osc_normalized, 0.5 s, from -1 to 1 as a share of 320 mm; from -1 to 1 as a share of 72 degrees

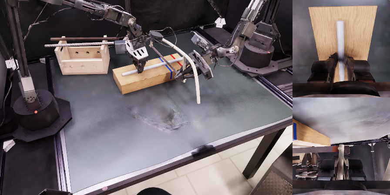R -58 -35 99, 12 92 -38, -98 16 9, 1. L 90 65 63, 0 -14 -99, 100 2 0, 13. Camera -619 305 596, 68 -26 -68, -36 -93 -1

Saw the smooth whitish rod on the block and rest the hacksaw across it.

[-0.184, -0.032, -0.034, -0.017, -0.029, 0.024, 1.00, 0.000, 0.001, 0.000, 0.000, 0.000, 0.000, 1.00]
